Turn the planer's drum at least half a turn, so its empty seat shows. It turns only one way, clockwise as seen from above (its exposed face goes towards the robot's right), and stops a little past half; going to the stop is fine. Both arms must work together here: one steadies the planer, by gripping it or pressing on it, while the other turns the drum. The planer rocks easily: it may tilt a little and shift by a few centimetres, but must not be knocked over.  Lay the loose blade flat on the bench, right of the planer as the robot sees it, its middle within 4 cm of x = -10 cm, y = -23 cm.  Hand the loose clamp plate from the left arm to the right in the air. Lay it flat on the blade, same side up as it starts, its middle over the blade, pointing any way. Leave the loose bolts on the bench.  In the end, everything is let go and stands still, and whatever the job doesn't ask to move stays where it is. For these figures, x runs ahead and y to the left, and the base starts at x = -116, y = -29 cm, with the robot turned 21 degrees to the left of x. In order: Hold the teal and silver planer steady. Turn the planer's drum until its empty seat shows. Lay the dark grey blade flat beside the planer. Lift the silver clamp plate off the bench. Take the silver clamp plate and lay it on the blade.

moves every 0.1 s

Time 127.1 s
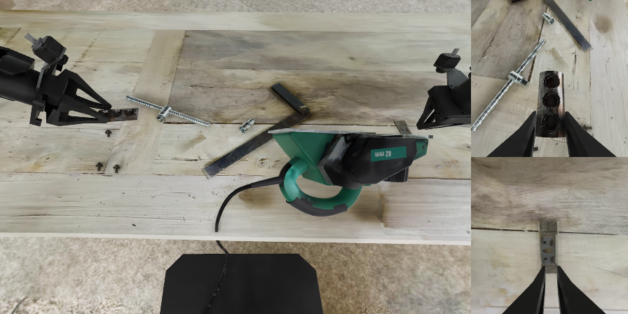C560 R604589324501599515600499502013e638505259 L437572320574567510514499401031e371503260

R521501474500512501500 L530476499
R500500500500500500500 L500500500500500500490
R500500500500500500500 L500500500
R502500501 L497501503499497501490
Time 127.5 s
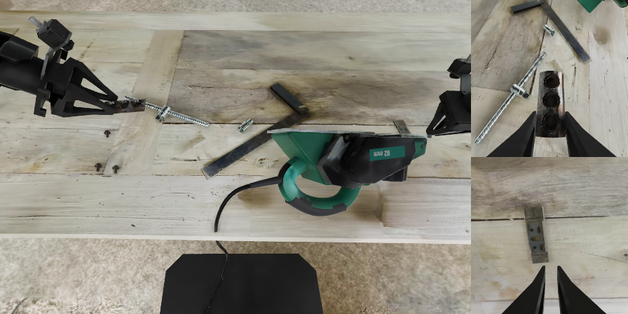C560 R607589321501599515600499496013e640505256 L441568321574567510514499401031e372501261

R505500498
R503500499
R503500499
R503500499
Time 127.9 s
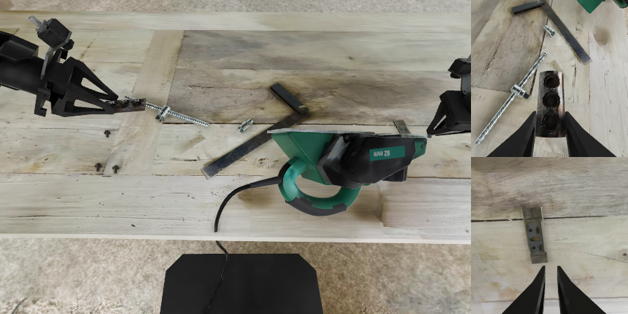C560 R607589321502599515600499495013e640505255 L441568321574566510514499401031e372501261

R503500499
R503500499
R503501499
R502501499
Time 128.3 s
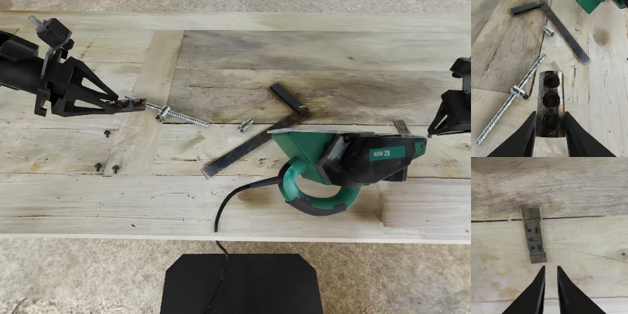C560 R607589321502599515600499495013e640505255 L442568321574566510514499401031e372501261

hold
hold
L499502500
R496505505500497500540 L499502500
R490508510500493501540
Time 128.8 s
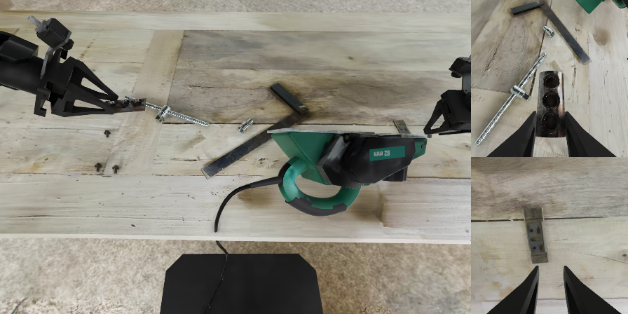C560 R607589321500599515600500497037e640505256 L441568321574566510514500401031e372501261

R488513512499492500529
R489516514499493499509
R490518511499495500500
R496519506
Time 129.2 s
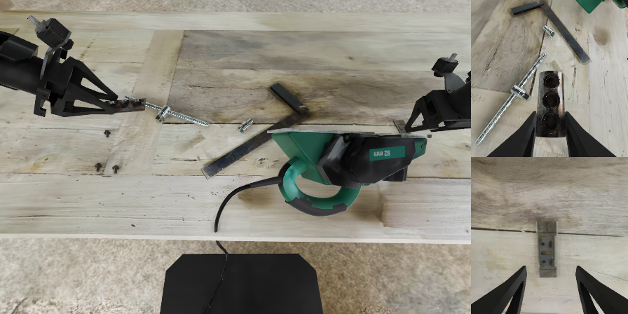C560 R604592325498599516600501504055e638507260 L441568321574566510514500401031e372501261

R499517502
R497515502
R495514503
R496515502
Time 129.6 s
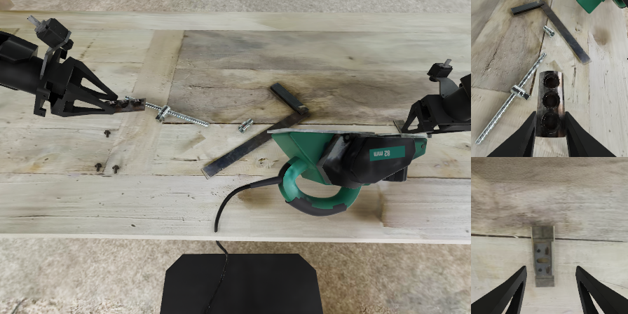C560 R604595326499599517600500504055e638508261 L441568321574566510514500401031e372501261

R497512501 L500502500
R496511501
R495512502
R495514501
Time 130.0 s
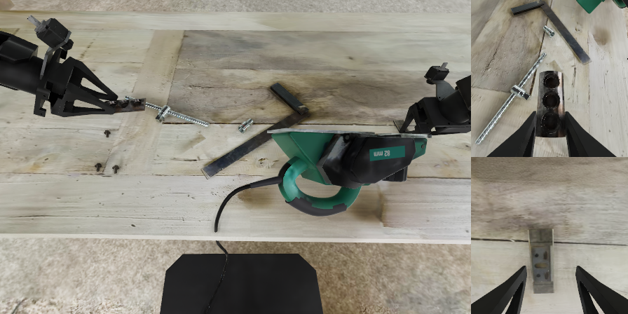C560 R605598327499599517600500504055e638509262 L441568321574566510514500401031e372501261

R495511500
R496508500
R496507501499499500460
R496507501499499500460
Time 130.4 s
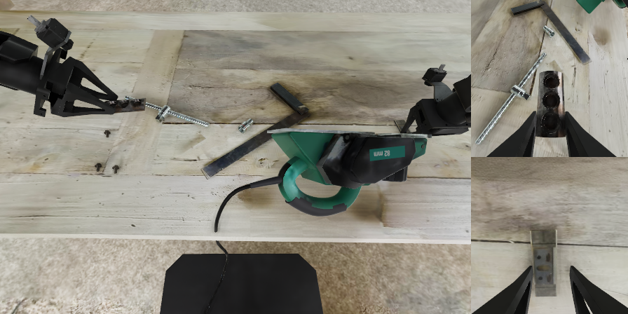C560 R605598327499599517600500504041e637509263 L441568321574566510514500401031e372501261

R496507500499499500473
R496507500498499500489
R496507500498499500489
R496507501499499500489
R496507501
R496507500
R496507500
R496507500
R496507500
R496507500
R496507500
R496507500
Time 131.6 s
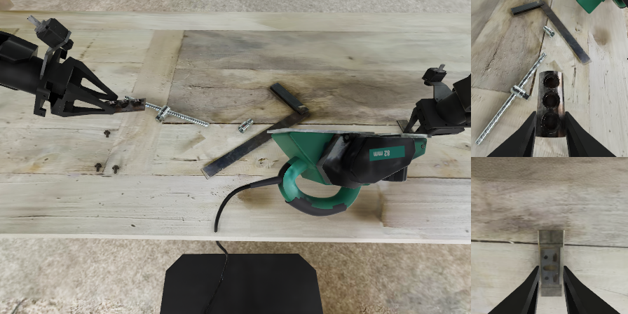C560 R604598327499599517600500504026e637509263 L441568321574566510514500401031e372501261

R496507500
R497506499
R497507499
R497507499
R497507499
R497506499
R497506499
R497507499
R497507499
R497506499
R497506499
R497506499
R497506499
R497507499
R497507499
R497506499
R497507499
R497495497 L517489499500502500490
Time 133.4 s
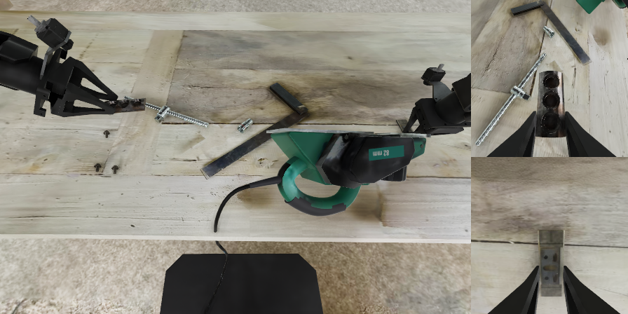C560 R604598327499599516600500504026e637509263 L441568321574567510515499401031e372501261

R498483496 L533476499500504500490
R501478494500500500490 L541469498501507499490
R502476494502501500490 L540474497501508500490
R507482491 L529483496500506500490
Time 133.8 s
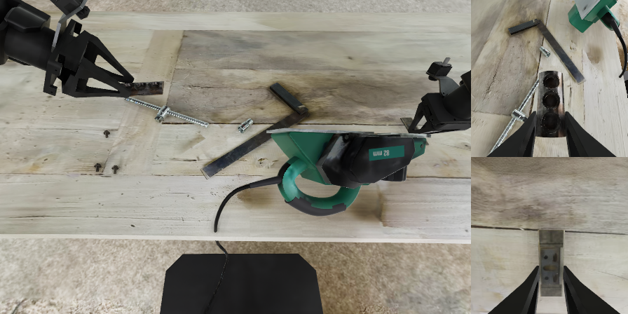C560 R603593324499599513600501504026e638507261 L453558321575566507510499401031e375497265

R514488485502508500490 L529485497500506500490
R519491479502514500490 L533485498500506501490
R515493481501511501490 L528488497501506500490
R515494481502510501490 L529490496501505500490
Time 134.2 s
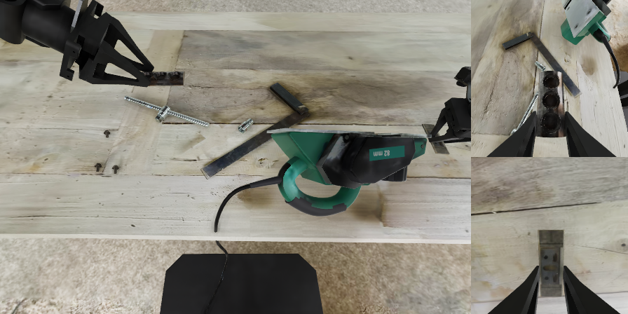C560 R610591317502599513599499488026e641505252 L464552322575566503504500400031e379493271

R517494478502512501490 L533490498
R517495477501511501490 L534489496500504500490
R517496479501511500490 L535492493500505500490
R516496479501511500490 L535494497
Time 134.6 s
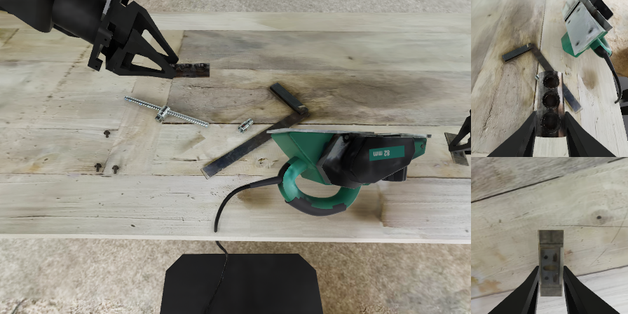C560 R617590309505599513596499472026e643505244 L476549322575566502504499400031e384491278

R516496477501511501490 L537494495501503501490
R516498479501511501490 L539495495501503501490
R514501481501511500490 L540496494
R513502481501511500490 L541497495500503500490
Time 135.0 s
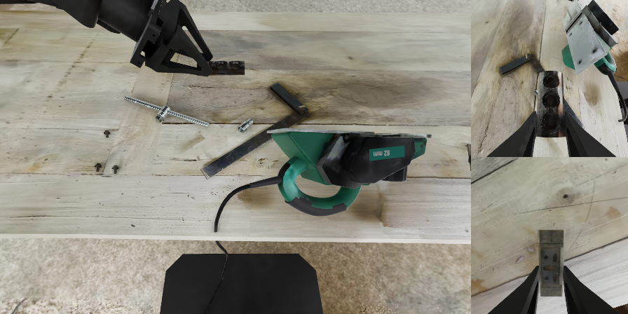C560 R623590302506599513590500457026e644504236 L490548322575566502504499400031e392489286

R508501486501507500490 L528497494500503500490
R506505491 L528497495
R503511494 L534497497
R504514492 L540498495501503500490
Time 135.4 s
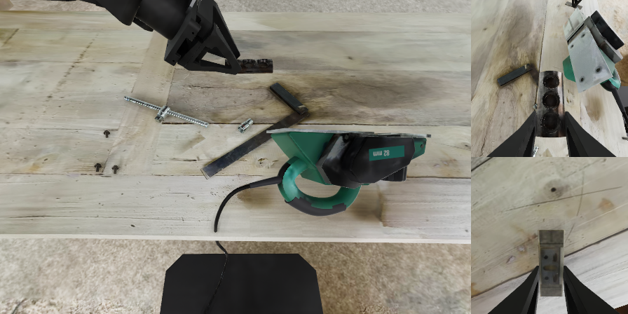C560 R624592300507599515589501454026e645504234 L501547323575567503504500400031e400487292

R504515493 L542499493500504500490
R505514495 L538499495
R504513497 L535499497e525505517
R503509498 L523500498e516507511
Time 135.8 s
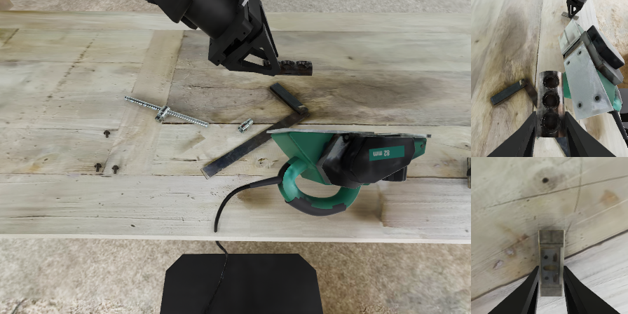C560 R626596298507599514588500453026e645504235 L514546321574567501501500400031e410486299

R503506499 L519502500
R501505500 L518502502
R500505500 L520501499
R499505500 L517501498
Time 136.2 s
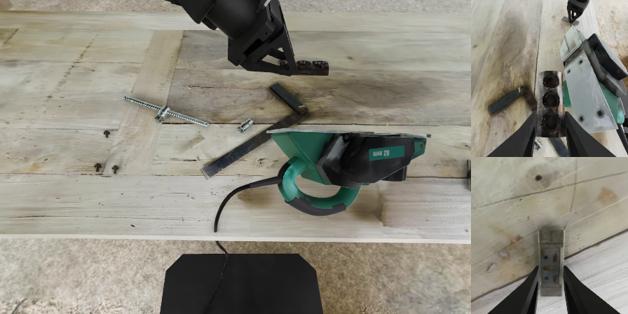C560 R627598297507599514588500452026e645505235 L520547321575567501501500400031e415487302

R499505501 L513501499
R499505501 L512501500
R499504501 L512502499
R499504501 L512502500
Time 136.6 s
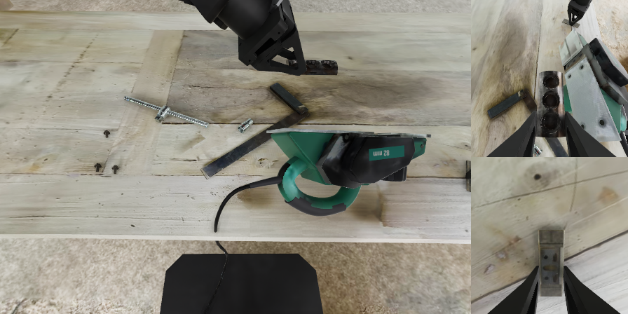C560 R627598297507599514588500452026e645505235 L523547321574567501501500400031e418487303

R498504501 L512502499
R498504501 L510501500
R498504501 L507501499
R498504500 L505502500
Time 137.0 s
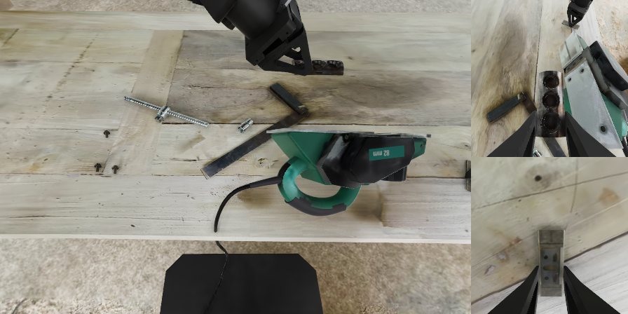C560 R627598298507599515588500452026e645505235 L525547321574567501501500400031e419487304

R499504500 L504502499
R498504500 L504502499
R499504500 L504501499
R498504500 L504501499
R498504500 L504501499
R498504500 L504501499
R498504500 L504501499
R498504500 L503502499
R498503500 L502502499
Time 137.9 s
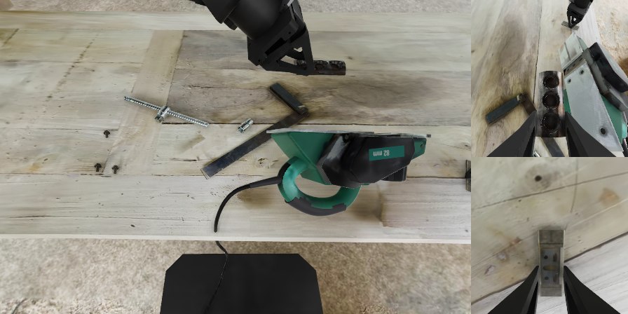C560 R627598298508599515588500452026e645505236 L526547321575566501501500400031e420487304

R498504500
R499504501
R498503500
R499503500499499501521
R498503500499499501521
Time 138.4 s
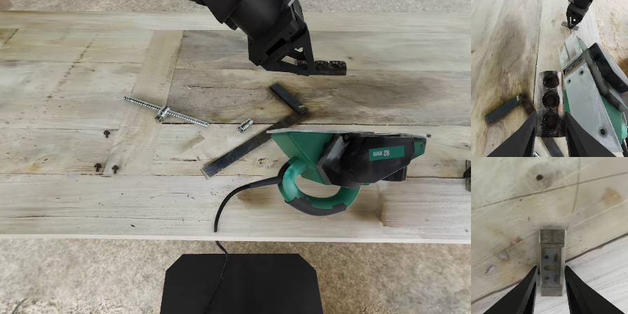C560 R626598298506599514588501453037e645505236 L526546321575566500501500400031e420487304

R500502501500500500515
hold
R501488499
R501474499
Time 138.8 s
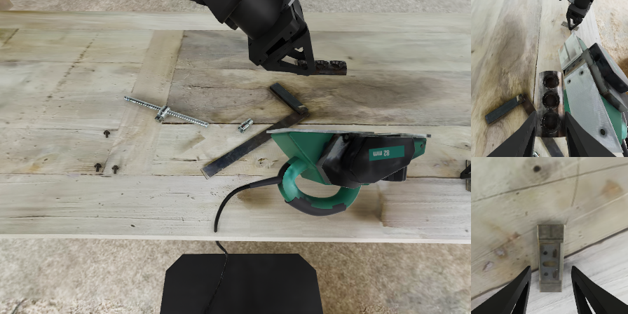C560 R626599296506599511588500452045e645505236 L526546321575566500501500400031e420487304

R496467506504495500500
R492468508507492502500
R488475506507489503500
R485476508509485503500
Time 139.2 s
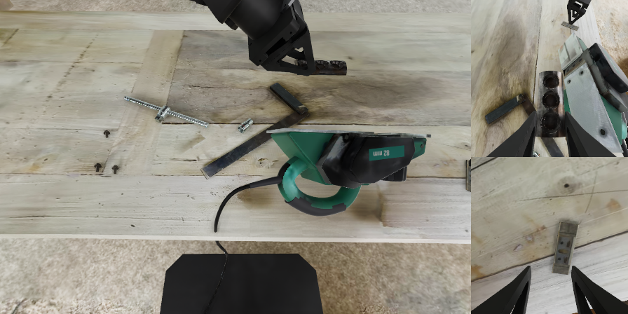C560 R622588299502599515593503464045e645503231 L526546321575566500501500400031e420487304

R482478509510483504500
R484480508509484504500
R485481507508485504500
R484480509509484504500
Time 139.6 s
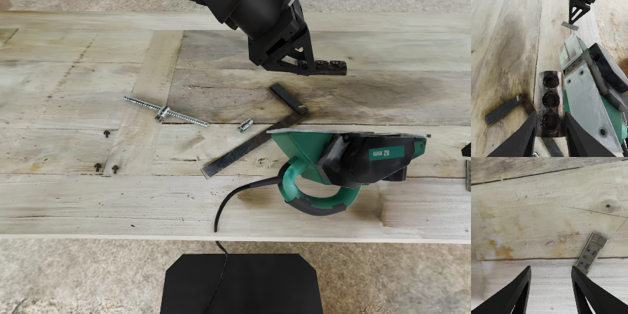C560 R612581303487596525599514494045e645503226 L526546321575566500501500400031e420487304

R485481509510484504505
R487481509510485503505
R489481509509486503500
R489481510509486503500
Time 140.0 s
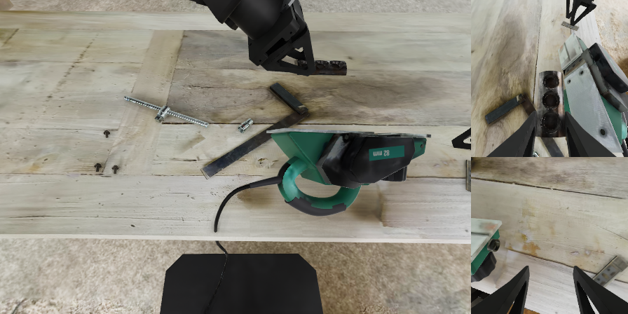C560 R603575306473592530595521522049e645503225 L526546321575566500501500400031e420487304

R491482511509486503500
R490481512509485503500
R489481513510485503500
R489481514510486503500
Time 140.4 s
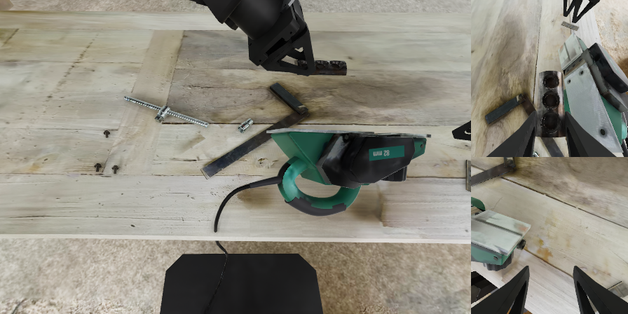C560 R597569308459586531586524546049e645503225 L526546321575566500501500400031e420487304

R486482514509484503500
R483482516509483503500
R485482516509484502500
R485482515510484503500
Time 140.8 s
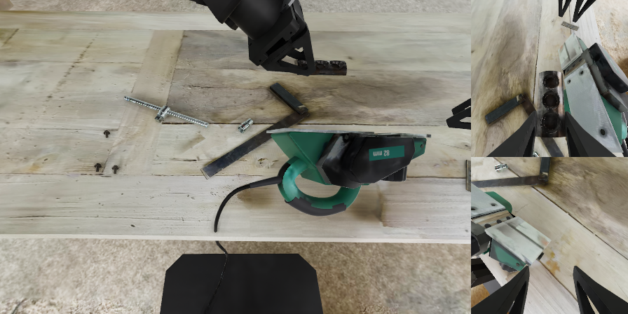C560 R589563311446580528569523568049e645503230 L526546321575566500501500400031e420487304

R484482515510484503500
R485483515509485502500
R484481515509484503500
R484481515509484503500
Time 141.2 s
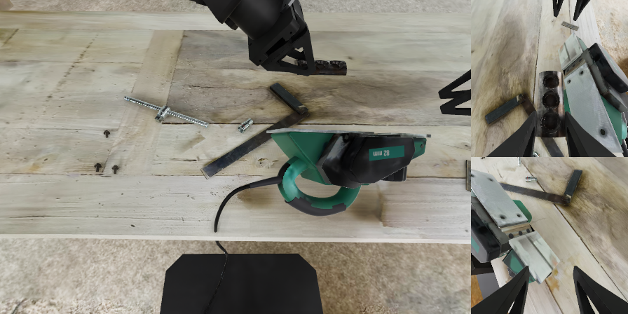C560 R581557314435573520548519586049e644503239 L526546321575566500501500400031e420487304

R485482515509484503500e497508523
R484482515509484503500e496509525
R481487514508484504500
R479484515509484504500
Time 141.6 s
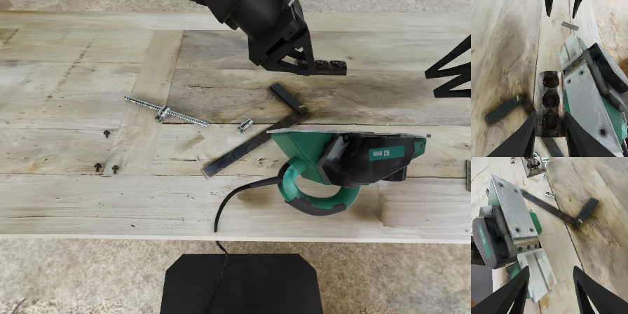C560 R572551317426567510524511596049e642505249 L526546321575566500501500400031e420487304

R477484515509484504505
R476485513509484503505
R476488511508487502500
R475491510507490502500
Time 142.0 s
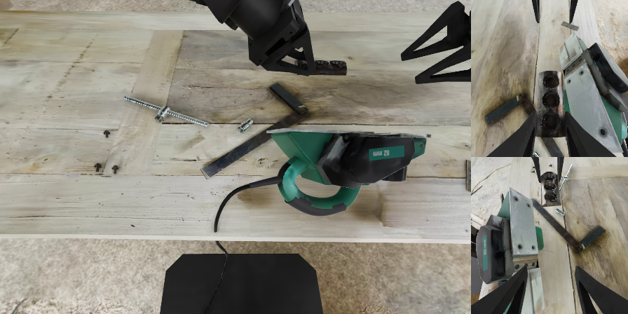C560 R562547321422563500502503600053e638506260 L526546321575566500501500400031e420487304

R474496506504494501500
R475499504
R481500500
R483501496
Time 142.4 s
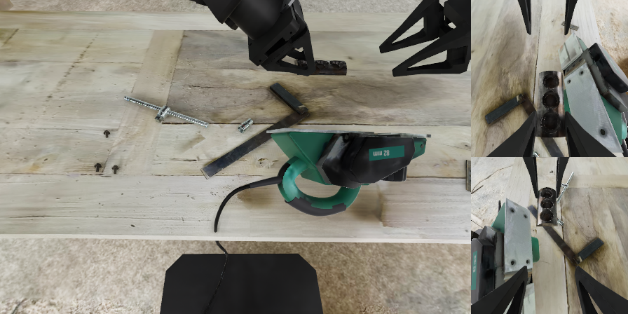C560 R555546323421562500500501600053e636506265 L526546321575566500501500400031e420487304

R484502497
R484503496
R486503496
R488502497
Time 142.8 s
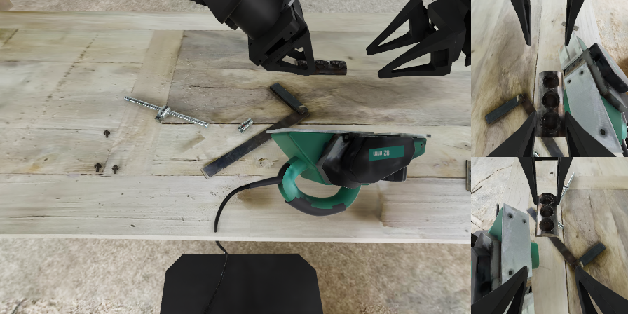C560 R550547323422562500500501600053e635507268 L526546321575566500501500400031e420487304

R489501497
R489501497
R490501497
R491501497
